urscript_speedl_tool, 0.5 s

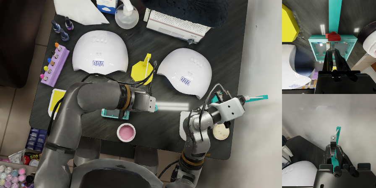R 373 670 74, 88 21 42, 43 -1 -90, 13. L 28 823 77, -16 99 3, -13 1 -99, 7. Camera 859, 11 99 13, 99 -11 0

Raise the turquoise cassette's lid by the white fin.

speedl(in_tool([0.000, 0.001, 0.000, 0.00, 0.00, 0.01]), a=5) # right
rq_move(230) # right
speedl(in_tool([-0.023, 0.005, 0.004, 0.00, -0.01, -0.05]), a=5) # left
rq_move(248) # left
